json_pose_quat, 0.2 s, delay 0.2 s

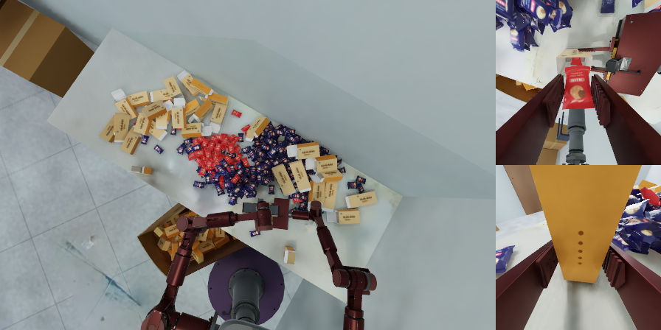R 499 90 45, -21 93 -30, 98 21 -1, 40. L 504 107 190, -15 -4 -99, 21 -98 1, 29. Camera 585 188 1441, 10 3 -99, 29 -96 0
{"right": {"position": [0.499, 0.090, 0.045], "rotation": [0.464, -0.508, -0.626, -0.368], "gripper": 0.040}, "left": {"position": [0.504, 0.107, 0.190], "rotation": [0.011, 0.992, 0.103, -0.078], "gripper": 0.029}}

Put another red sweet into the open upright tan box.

{"right": {"rotation": [0.465, -0.509, -0.625, -0.367], "gripper": 0.038}, "left": {"position": [0.498, 0.109, 0.166], "rotation": [0.008, 0.993, 0.104, -0.063], "gripper": 0.024}}
